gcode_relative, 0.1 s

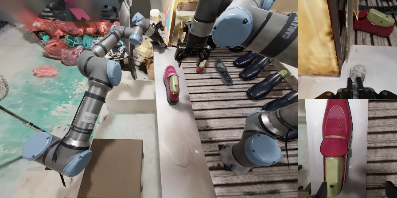R 358 -185 617, 0 0 -100, 4 -100 0, 88. L 810 -122 439, 8 -71 -69, -99 -12 0, 11. Camera -117 2 1024, 56 1 -83, 2 -100 0

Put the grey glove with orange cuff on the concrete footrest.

T2 G91 G1 X-1.4 Y5.2 Z10.8 A0.0 B0.0 C0.0 S0.3
